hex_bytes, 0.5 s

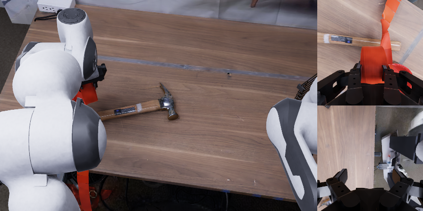R 345 926 424, -3 100 -1, -14 -1 -99, 85. L -227 1057 696, -3 100 2, -94 -3 -33, 31. Camera 1241, 0 86 51, 100 0 0

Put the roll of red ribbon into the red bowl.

8008008008008008000065B49AF81F802809837FE9
